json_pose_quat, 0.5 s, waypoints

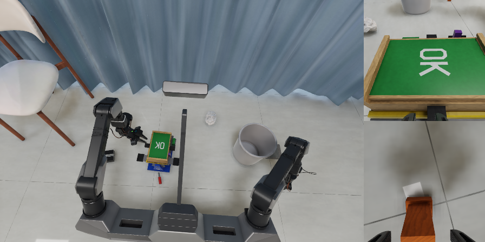R 121 -594 80, -18 4 -98, -25 -97 1, 55. L 339 223 188, -3 -64 -76, -100 5 -1, 19. Camera -122 -13 1284, 49 1 -87, 6 -100 2
{"right": {"position": [0.121, -0.594, 0.080], "rotation": [0.009, -0.988, 0.127, 0.091], "gripper": 0.055}, "left": {"position": [0.339, 0.223, 0.188], "rotation": [0.246, 0.645, -0.682, 0.239], "gripper": 0.019}}

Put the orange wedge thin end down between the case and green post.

{"right": {"position": [0.118, -0.592, 0.058], "rotation": [0.007, -0.988, 0.124, 0.092]}, "left": {"gripper": 0.020}}
